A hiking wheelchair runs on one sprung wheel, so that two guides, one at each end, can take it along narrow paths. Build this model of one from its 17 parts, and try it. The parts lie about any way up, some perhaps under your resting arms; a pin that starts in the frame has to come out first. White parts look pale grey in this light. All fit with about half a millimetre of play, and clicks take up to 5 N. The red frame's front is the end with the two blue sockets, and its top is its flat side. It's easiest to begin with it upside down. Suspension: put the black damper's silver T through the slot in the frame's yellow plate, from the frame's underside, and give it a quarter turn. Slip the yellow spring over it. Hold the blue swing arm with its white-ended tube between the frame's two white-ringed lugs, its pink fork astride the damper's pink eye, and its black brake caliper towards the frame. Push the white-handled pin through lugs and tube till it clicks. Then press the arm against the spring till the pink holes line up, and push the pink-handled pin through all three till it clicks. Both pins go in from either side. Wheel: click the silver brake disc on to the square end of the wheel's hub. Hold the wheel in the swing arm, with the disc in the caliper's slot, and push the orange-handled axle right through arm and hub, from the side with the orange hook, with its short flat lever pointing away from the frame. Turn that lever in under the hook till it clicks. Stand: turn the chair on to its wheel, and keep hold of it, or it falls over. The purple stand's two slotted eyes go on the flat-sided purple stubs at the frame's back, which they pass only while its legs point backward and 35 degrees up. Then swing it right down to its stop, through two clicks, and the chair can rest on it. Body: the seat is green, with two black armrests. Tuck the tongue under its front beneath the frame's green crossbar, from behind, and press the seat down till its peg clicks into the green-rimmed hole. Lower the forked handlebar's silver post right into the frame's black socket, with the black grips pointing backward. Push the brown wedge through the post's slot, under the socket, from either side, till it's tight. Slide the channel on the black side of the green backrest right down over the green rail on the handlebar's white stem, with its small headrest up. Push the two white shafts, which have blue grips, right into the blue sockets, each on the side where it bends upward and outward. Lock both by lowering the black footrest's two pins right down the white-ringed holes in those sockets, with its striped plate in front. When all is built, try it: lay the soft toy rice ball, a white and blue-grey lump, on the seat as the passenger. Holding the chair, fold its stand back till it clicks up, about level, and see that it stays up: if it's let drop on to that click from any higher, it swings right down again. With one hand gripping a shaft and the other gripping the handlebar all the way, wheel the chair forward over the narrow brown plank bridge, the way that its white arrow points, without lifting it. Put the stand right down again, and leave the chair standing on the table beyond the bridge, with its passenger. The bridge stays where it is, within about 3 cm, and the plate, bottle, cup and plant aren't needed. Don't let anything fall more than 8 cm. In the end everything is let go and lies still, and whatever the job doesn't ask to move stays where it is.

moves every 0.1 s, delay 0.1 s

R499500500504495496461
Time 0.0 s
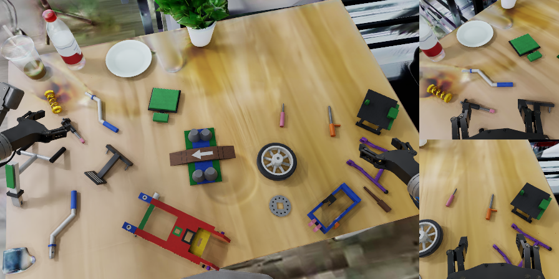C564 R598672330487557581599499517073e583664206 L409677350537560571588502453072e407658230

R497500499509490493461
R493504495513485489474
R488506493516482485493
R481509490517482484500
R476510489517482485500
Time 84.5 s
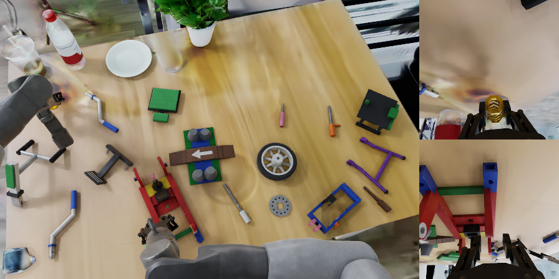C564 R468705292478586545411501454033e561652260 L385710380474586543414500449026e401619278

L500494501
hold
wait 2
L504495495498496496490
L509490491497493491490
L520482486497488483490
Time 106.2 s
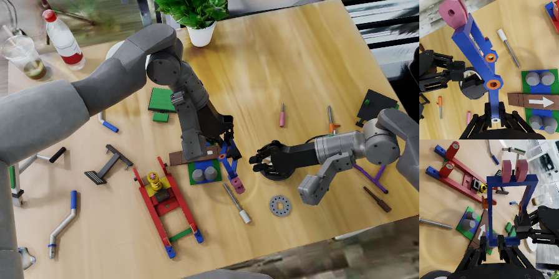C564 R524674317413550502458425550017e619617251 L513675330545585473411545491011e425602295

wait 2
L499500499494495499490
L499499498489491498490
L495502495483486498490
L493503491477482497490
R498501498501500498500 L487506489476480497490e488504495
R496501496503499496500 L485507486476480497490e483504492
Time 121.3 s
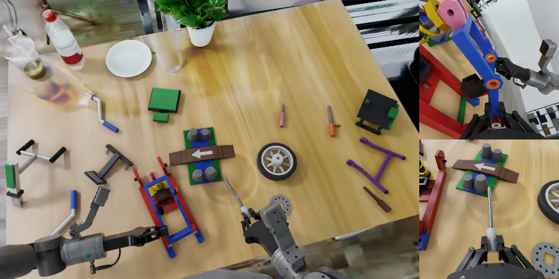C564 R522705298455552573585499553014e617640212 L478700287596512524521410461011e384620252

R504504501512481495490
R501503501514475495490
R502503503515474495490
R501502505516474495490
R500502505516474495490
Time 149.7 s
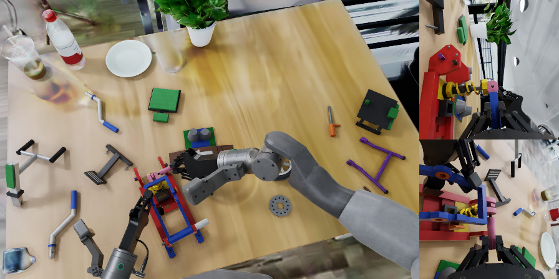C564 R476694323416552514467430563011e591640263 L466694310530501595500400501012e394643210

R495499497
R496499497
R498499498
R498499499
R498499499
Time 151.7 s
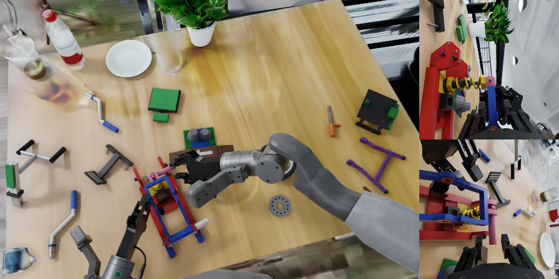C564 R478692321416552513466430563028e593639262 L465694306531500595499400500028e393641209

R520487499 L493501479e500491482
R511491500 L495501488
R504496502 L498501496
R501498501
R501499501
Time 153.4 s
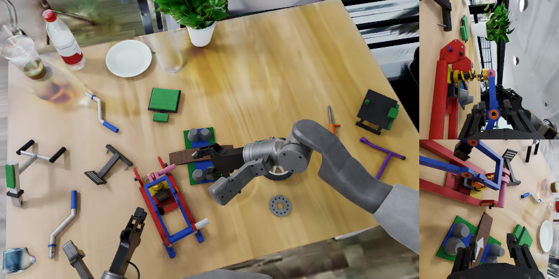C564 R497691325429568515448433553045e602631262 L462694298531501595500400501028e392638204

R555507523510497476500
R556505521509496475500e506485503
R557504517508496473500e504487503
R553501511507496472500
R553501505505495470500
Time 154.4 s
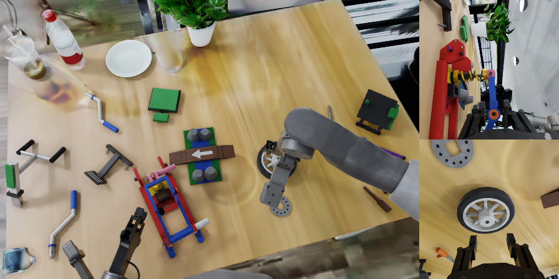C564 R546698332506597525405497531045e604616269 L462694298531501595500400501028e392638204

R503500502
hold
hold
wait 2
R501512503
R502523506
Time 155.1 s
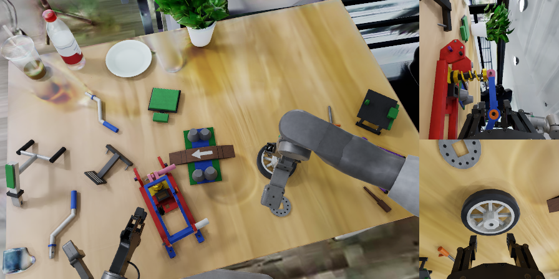C564 R547699333508596525405500530045e602613271 L462694298531501595500400501028e392638204

R503529504
R502528504
R501519503e493500505
R501510501e495495505
R502502502501500499460
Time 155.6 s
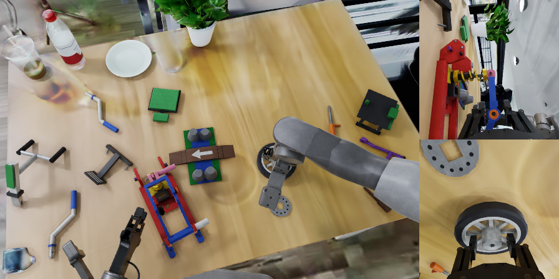C564 R547710335508597524405500530045e599616272 L462694298531501595500400501028e392638204

R501501501501501500460
R499500500500500500468
R499500500500500500472
R500500500500500500472
R500500500500500500472
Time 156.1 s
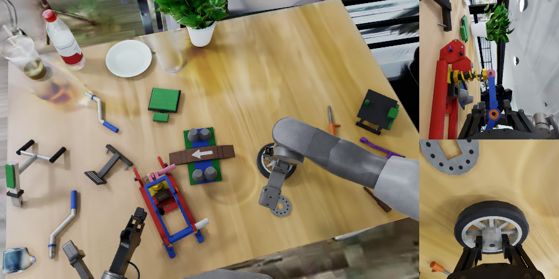C564 R548711335509596525405501530028e599615272 L462694298531501595500400501028e392638204

R500497500
R500494500
R500486500
R501479501
R500474502
R500473502e505479502
R500483502e503483502
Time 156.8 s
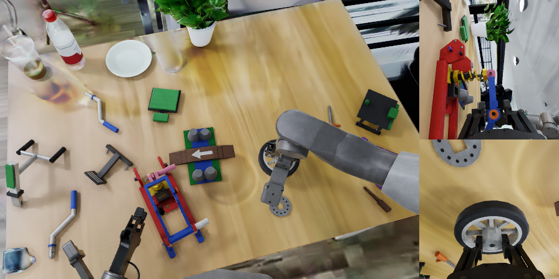C564 R548703335509597524405501530028e600612272 L462694298531501595500400501028e392638204

R502493503
hold
hold
hold
R498498500498501507490 L498489497502501502509
R495497499496501514490 L495478495503503503509
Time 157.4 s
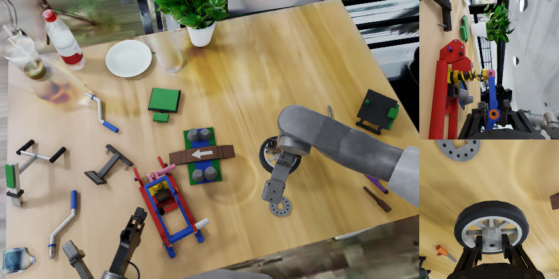C564 R547700335507597524405499530028e601608272 L462693298531500595500400500030e391637205

R487490499494502521490 L496466504509509511506
R477485496492503526490 L497459514514514519500
R467478496491503528490 L501461518517516521500
R462475495491503528490 L506466516517516521500e483473527
R459472495492503528490 L508469515518516520500e487475525
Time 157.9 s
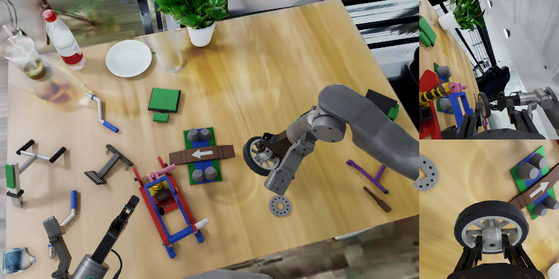C564 R534692332464593512414462535028e608610267 L463676302551490585523406476037e382623215

R459473494491502528490 L509469513519516520500
R464477495491502527490 L512471510520516519500
R468481496492503526490 L516472507520517517500
R479488497493502522490e496523494 L519474504521517516500
R488494498494501517490e495522495 L522475502521518515500
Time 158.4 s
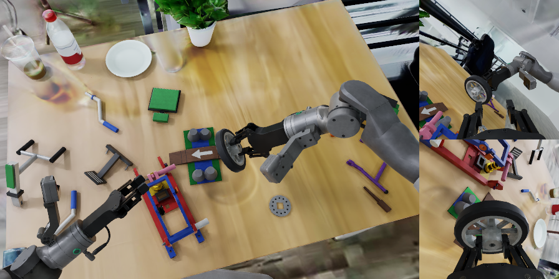C564 R515679330424565503443431545028e608616265 L470661305579485560536432436037e378613227

R494498500495502512490 L527477499521519513500
R497499500497501509490 L530478496522519512500
R498499500499500505490 L533481495522519510500
L535483493522520510500
R498499500 L535486492522520509500
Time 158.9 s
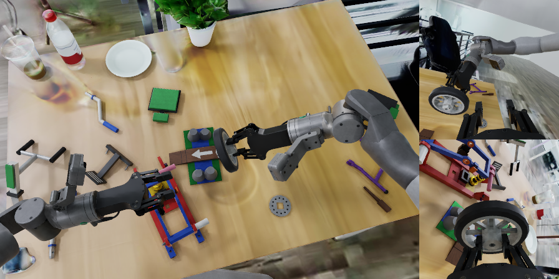C564 R513678330414551501456425549028e607622263 L487652300597489520516471406037e380619231

L534489491521520509500
L532493492521519510500
L531495493522519511500
L527499495522519512500
L524501496522518512500
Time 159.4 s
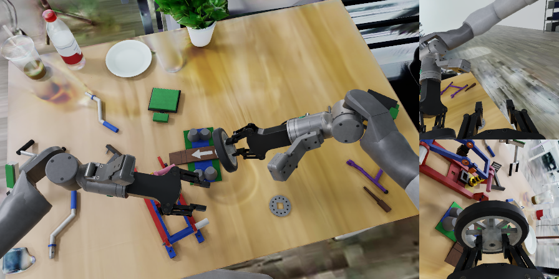C564 R512678330414551501456425549028e606622263 L503651292598509481480509402037e388634243

L520504500522517513500
L517507502522517514500
L513508508522516514500
L510508511523515514500e515484542
L505509517524514515500e512476540
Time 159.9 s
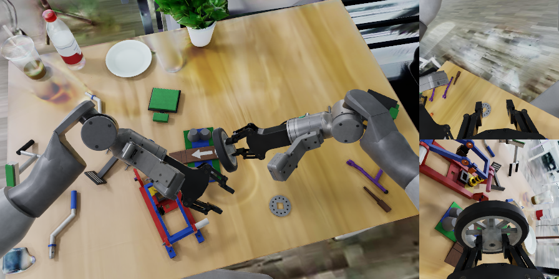C564 R512678330414551501456425549028e606622263 L511656293582544463446536424037e399638262

L501510520524513517500
L499508526524511516500
L498506529524511516500
L494505534524510517500e509457530
L492503537524509516500
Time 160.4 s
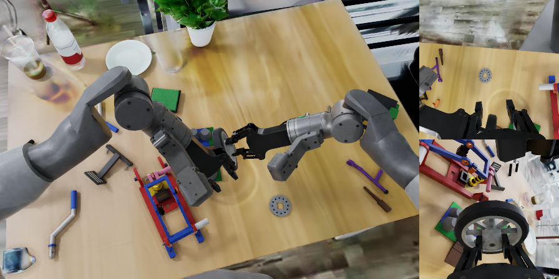C564 R512678330414551501456425549028e606622263 L511662305556579476421543457037e406625279

L493503533520507513500
L495504526516505510500e507477513
L497507518510503507500e504480508
L499509511506502504500
L499506505503501502500
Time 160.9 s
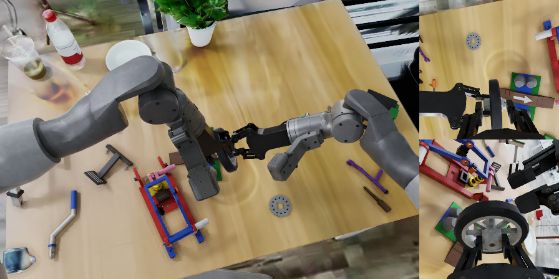C564 R512678330414551501456425549028e606622263 L509665319539592497410538478037e410613286

L499502501
hold
hold
L504509501
L507517500
L506517498
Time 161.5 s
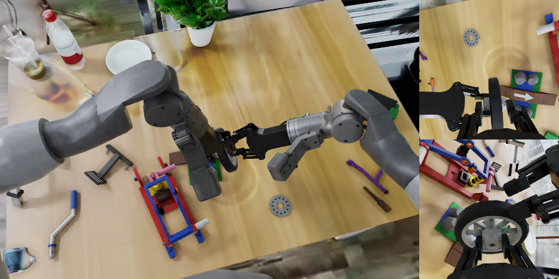C564 R512678330414551501456425549028e606622263 L510668320539592499410537479037e411612287

L504514499e501488503
L504512500e501483504
L500509502
L502508500
L503507500
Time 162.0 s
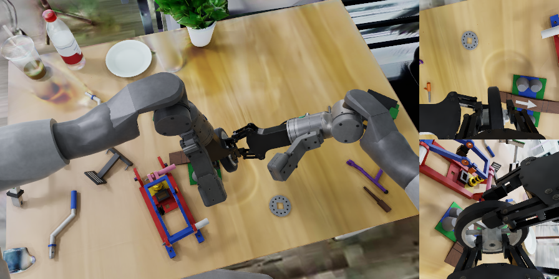C564 R512678330414551501456425549028e606622263 L512674319538592498410537479037e413610288

L502507500e501489503
L501506500e501486503
L500504502
L501504501
L501502501500499500462
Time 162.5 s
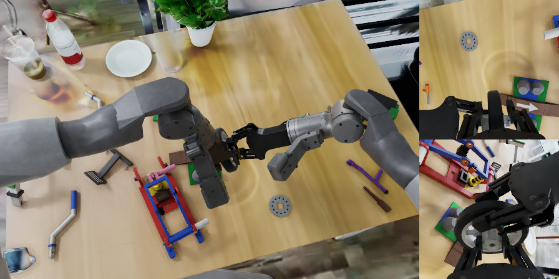C564 R512678330414551501456425549028e606622263 L513677319538592498410537479037e414607290

L500502500500499500462
L500501500500500500476
L500500500500500500480
L500500500500500500480
L500500500500500500480
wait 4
R500500500500500500518
R500500500500500500518
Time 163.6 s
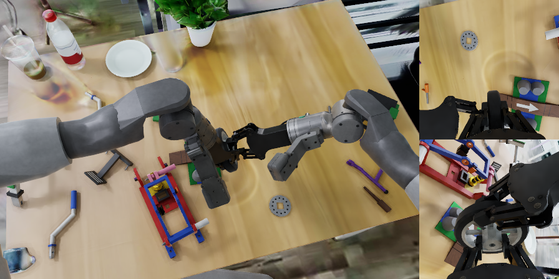C564 R512678330414551501456425549029e606622263 L514678319538592498410537479020e414607290

R500500500500500500516
hold
hold
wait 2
R505498500
R509495500
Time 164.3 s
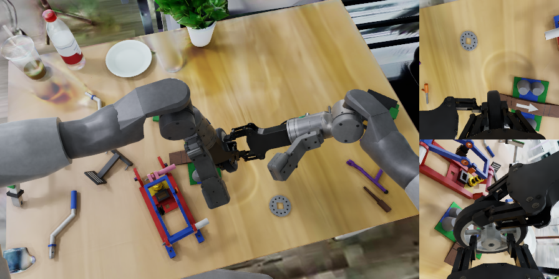C564 R512678330414551501456425549045e607622263 L513678319538592498410537479020e414607290

R518490501
R523487502
R523487502
R521489501
R513494501
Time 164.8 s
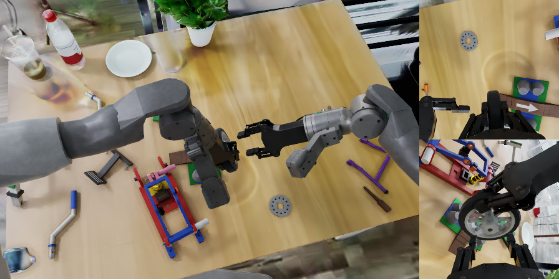C564 R521673329414550501456425550045e610619261 L513678319538592498410537479020e414607290

R505498501
hold
hold
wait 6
R503502499501499493527
R507504497502497487527
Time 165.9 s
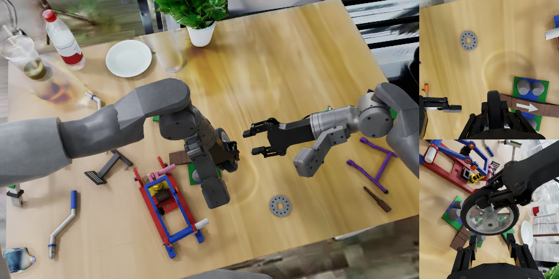C564 R523671329414551501456425549045e612618260 L514678319538592498410537479020e414607290

R514511488504495481517
R521521481504494476500
R524527476504493476500
R525531474504493477500
R525535472503494478500
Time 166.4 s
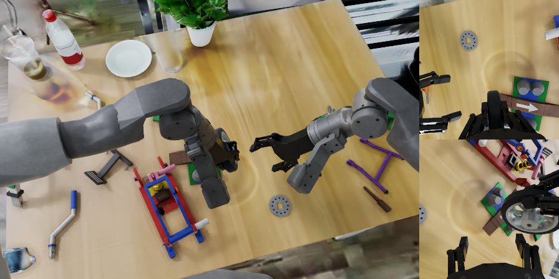C564 R533682322442581498425447540071e615612259 L514678319538592498410537479020e414607290

R524535472503494479500e504505494
R524536472503494478500e501507496
R521537472503494478500
R515531476502494479500
R509525481502494481500
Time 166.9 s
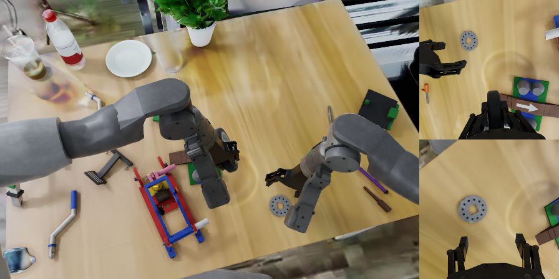C564 R546700309481598499406482530071e615612258 L514678319538592498410537479020e414607290

R504516489502495486500
R501510492501496490500e487492516
R499505497500498495500e491490512
hold
hold
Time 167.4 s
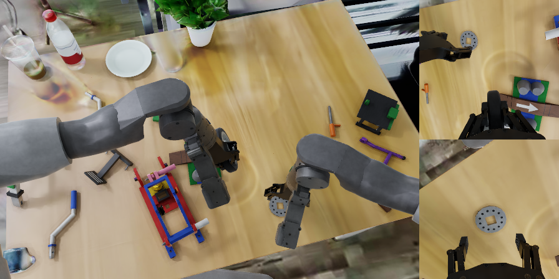C564 R548706305500600500403500524071e610612264 L514678319538592498410537479020e414607290

hold
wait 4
R500511500
R500519500
R501519497
R501516498e495498505
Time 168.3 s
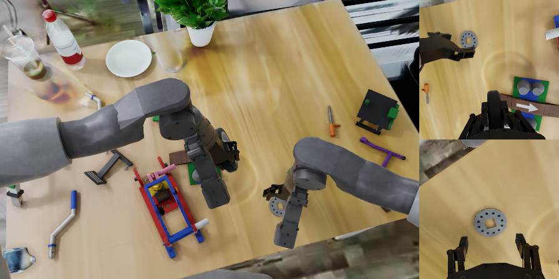C564 R548710305500600501403500524071e609613265 L514678319538592498410537479020e414607290

R501513499e494496506
R502510501
R501508501
R500508499
R500507499
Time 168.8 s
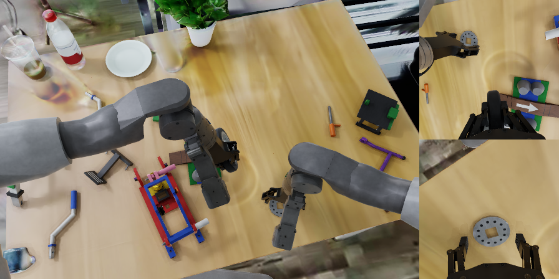C564 R548716305500600501403500524071e607613266 L514678319538592498410537479020e414607290

R500507499
R501506499e496496504
R501506499e496496505
R501502501501500499495
R500501501500500499495
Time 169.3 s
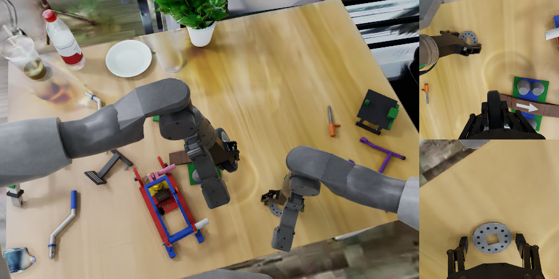C564 R548719305500600500403500524071e606613267 L514678319538592498410537479020e414607290

R500500500500499500491
R501500500500500500491
R501500500500500500491
R502500499500500499491
R502500499500500499491
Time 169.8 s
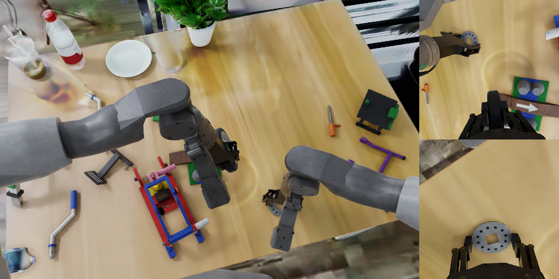C564 R548719305500600501403500524059e606613268 L514678319538592498410537479020e414607290

R501500499500500500495
R501501499500500500495
R501501499500500500495
R501500499500500500506
hold
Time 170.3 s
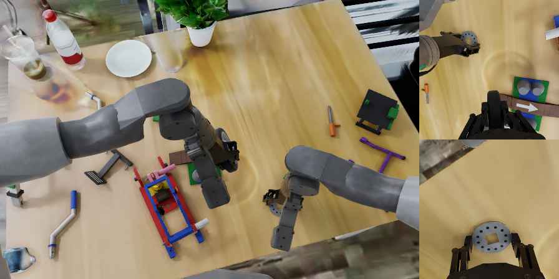C564 R548719305500600501403500524059e606613268 L514678319538592498410537479020e414607290

hold
R501498499
R501495499
R501486500
R500479501
R499475502
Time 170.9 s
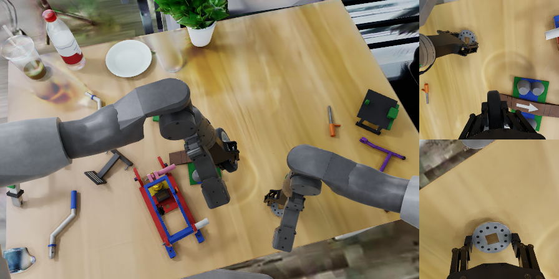C564 R549716304500600500403500524059e607611267 L514678319538592498410537479020e414607290

R500474502
R500483502e502487501
R500494502e500492502
hold
hold
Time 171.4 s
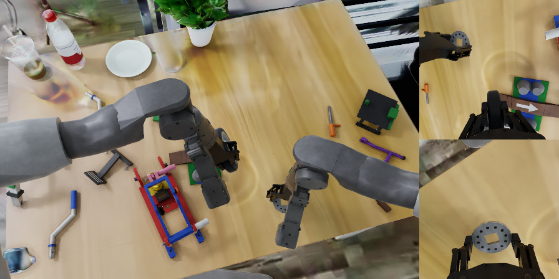C564 R549708305500600500403500524059e609606267 L514678319538592498410537479020e414607290

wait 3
R499499500500501500500
R499499500500502501500
R500500500500502502500
R501500501500503502500e501493500 Le500489501
R501500500500503502500e500492501 Le500487502
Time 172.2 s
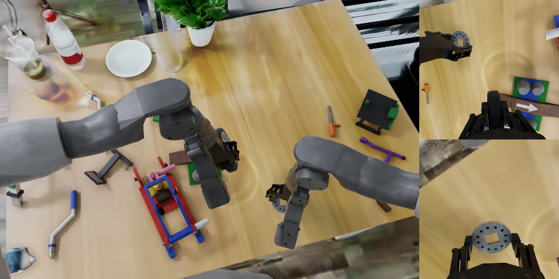C564 R548708305498600501403498526059e609606267 L514678319539592498410537478020e414607290

R502499501500502501500
R502499500499502501500
R502500501500503501500
R502500502500503501500
R502500502500503502500
